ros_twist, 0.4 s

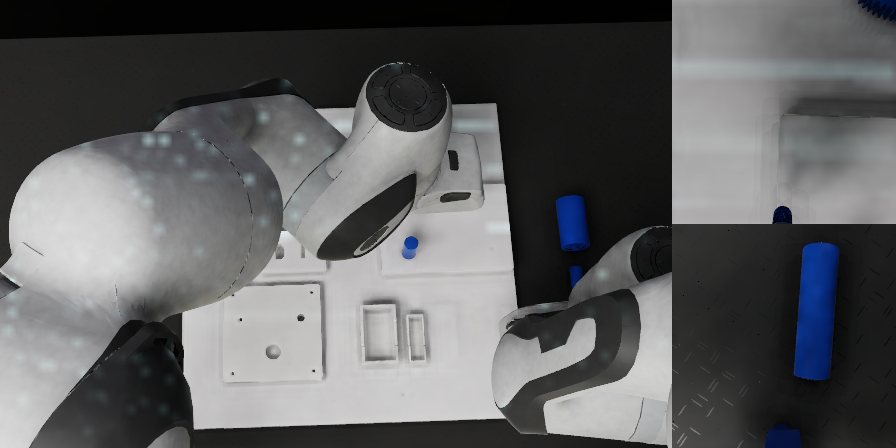R 337 -308 27, 0 0 -100, 6 -100 0, 30. L 481 -97 61, -1 2 -100, 1 -100 -2, 11. Camera 147 -23 1006, 32 -2 -95, -6 -100 0

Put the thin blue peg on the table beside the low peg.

right_twist: {linear: {x: 0.000, y: 0.000, z: 0.000}, angular: {x: 0.00, y: 0.00, z: 0.00}}
right_gripper: {position: 0.030}
left_twist: {linear: {x: -0.036, y: 0.106, z: 0.001}, angular: {x: 0.00, y: 0.00, z: 0.00}}
left_gripper: {position: 0.004}
